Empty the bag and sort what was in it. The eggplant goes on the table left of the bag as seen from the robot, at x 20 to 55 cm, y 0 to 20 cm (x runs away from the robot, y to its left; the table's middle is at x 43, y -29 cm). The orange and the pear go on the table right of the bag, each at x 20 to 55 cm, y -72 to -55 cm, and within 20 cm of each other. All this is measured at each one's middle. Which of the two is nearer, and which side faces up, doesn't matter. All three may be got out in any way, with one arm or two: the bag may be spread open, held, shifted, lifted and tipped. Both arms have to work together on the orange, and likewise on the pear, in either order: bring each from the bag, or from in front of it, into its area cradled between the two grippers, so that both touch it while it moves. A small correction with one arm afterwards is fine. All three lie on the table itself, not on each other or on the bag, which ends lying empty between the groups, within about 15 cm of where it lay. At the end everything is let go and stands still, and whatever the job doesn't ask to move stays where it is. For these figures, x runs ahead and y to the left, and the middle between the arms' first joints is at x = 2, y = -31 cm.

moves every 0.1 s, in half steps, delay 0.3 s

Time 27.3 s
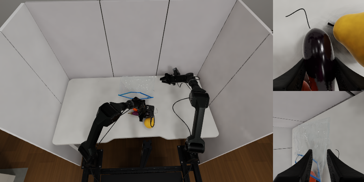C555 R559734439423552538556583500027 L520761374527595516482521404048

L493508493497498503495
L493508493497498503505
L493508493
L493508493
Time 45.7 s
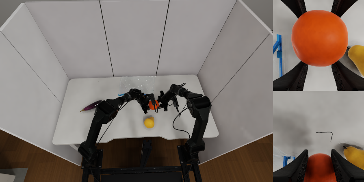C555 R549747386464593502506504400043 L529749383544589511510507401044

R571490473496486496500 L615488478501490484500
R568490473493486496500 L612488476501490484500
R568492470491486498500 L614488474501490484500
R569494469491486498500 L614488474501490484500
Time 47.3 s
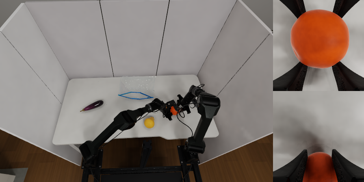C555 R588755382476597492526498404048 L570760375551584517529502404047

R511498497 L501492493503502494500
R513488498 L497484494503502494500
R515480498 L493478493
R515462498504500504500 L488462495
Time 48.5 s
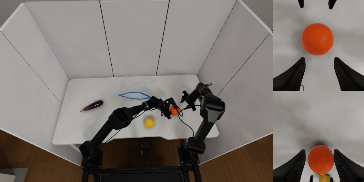C555 R595743384476597502526509404054 L565746373555581518528503404053

R494496489 L496506499
R494494489 L496504499
R495494490 L499504499
R494494492 L499504499
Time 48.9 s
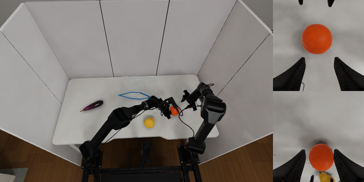C555 R596741384475597504526511404054 L565745372555582518528502404053

R494494492 L499504499
R494494492 L499504499
R495494493 L499504499
R494494492 L499504499
R497496492 L499504499
R497496492
R498496493
R498496493
R498496493
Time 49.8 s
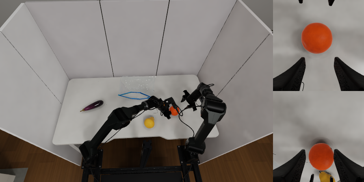C555 R595741384475597504526511404054 L564745372554582518528502404053

R498496493 L501496501
R497496494 L501496501
R497496494
R497496494
R497498494
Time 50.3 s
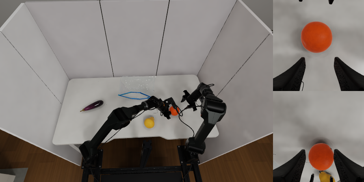C555 R596741383474597504526511404054 L564746372554582517528502404053

R497498494
R497498494
R498498496
R498498496
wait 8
R493496496499502501492 L491496498501502501495
R483492492497504503492 L483492495500504503495
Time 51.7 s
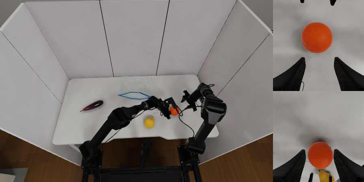C555 R595741383473596504526511404054 L564745372554582518528502404053

R462484482496508507493 L463486487500508506492
R445480474493512510500 L444480484500512506494
R428480466493516513500 L428480477499516507500
R421484462492518514500 L424480476498518509500
R429488468493516513500 L433484479497516506500
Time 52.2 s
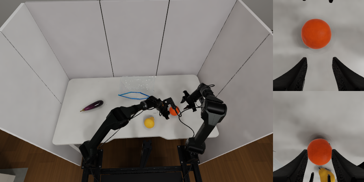C555 R593739381472596504524511403045 L560744371553583517525503403045

R429492470493518513500 L430490476496516507500
R427496470493520513500 L422496469495518509500
R430500473493520513500 L426500468495518509500
R428506472493520513500 L424506468495518509500
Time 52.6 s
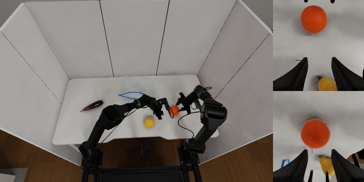C555 R581736374465593502515508401045 L548740368551585513516505401044

R425510472493520513500 L421510468495520512500
R431512475495520512500 L425512469493518510500
R430516473496520513500 L424518468493518510500
R434520474496520513500 L428522466495518509500
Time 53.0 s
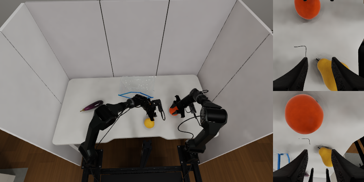C555 R569736368458591501505504400045 L536739364549587508507505400044

R440520477495518512500 L434522469495516509500
R459514489496514507500 L457516476495512506500
R467512491497512506500 L464514480494510503500
R470512491499510504500 L468512481494508503500
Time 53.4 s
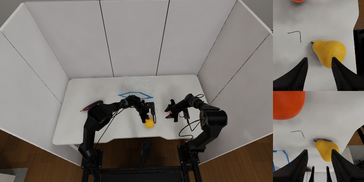C555 R558739362451587502496501400045 L523741360544590503497505400044

R473514491499508504500 L469514480494508503500
R474512493500508503500 L474512484494506503500
R480510495499506501500 L478510485494504503500
R484508496 L484508488494504503500
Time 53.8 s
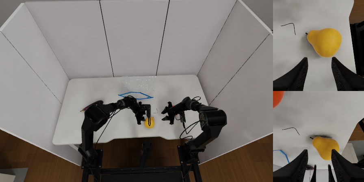C555 R552741359448585503490498400045 L517743358543590500491505401044

R486508498499504501500 L485508486493504502500
R487510496 L485508486493504502500
R486512495499506501500 L482508487496504502500
R487512496 L485508486
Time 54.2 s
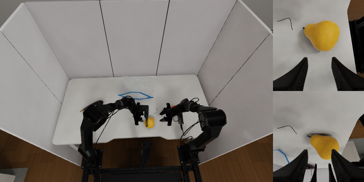C555 R549742358447584504488497401045 L514744357541591499489504401044

R491510498 L490506488
R496508499 L495504490
R497508500 L498502493
R500506500 L500502494
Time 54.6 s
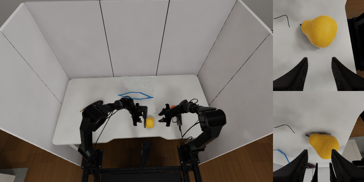C555 R547743357445584506485497401045 L511745356540591498486504401044

R500506500 L500502494
R500508500 L500502494
R500506500 L500502494
R500506500 L500502494
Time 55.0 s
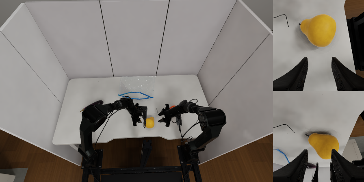C555 R546743357445584506485497401045 L511745356541591498486504401044

R500508500 L498502496
R500506500 L498502496
R500506500 L498502496
R500506500 L498502496
R500506500 L498502496
R498506496498504496500 L501502499496504502500
R500506492497508494500 L503502500496508502500
R499512483497514492500 L507506501497514503500
R499514477498520487500 L510514504499520504500
R495534479498520487500 L516534504499520504500
R492550485500520489500 L516552504499520504500
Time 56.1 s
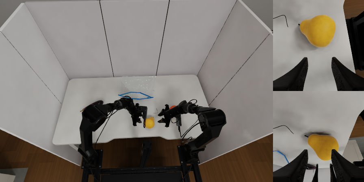C555 R546743356447585506483497401045 L511745356541591496485503401044

R487564496501512493500 L521568498499514501500
R480574504498508496500 L527574495500508500500
R475564510 L537562496
R472550510 L539550493
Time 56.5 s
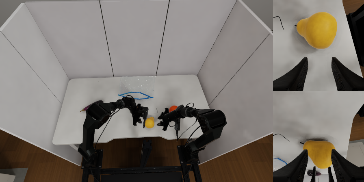C555 R544750352454588510472497404045 L512752356538592490474501403044

R472530510 L537530493
R472516512 L537514496
R479500514 L531500499
R485492511 L525492499
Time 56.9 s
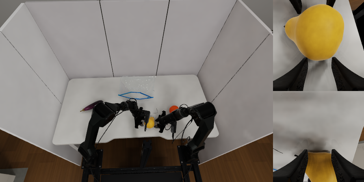C555 R540759352455589510471496404045 L517761355538592491473501404044

R489472509 L521472498
R488454508 L522454496
R502440507503494503500 L535438494500498497500
R514434505503492503500 L549430491500496497500
